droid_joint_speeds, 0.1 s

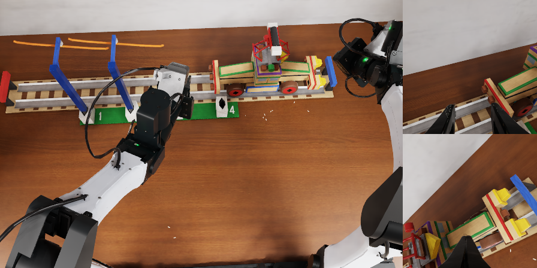R joints -16 103 87 -29 -22 32, 497 -331 215, 74 17 -66, -37 -71 -60, 0. L joints -26 94 51 27 -6 -1, 451 53 207, 90 -32 -28, -34 -94 0, 30. Camera 29 22 899, 37 -1 -93, -4 -100 0

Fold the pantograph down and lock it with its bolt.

[0.27, 0.24, 0.68, -0.68, -0.03, 0.36, 1.00, -0.30, 0.49, 0.28, 0.46, -0.20, 0.03, 0.68]
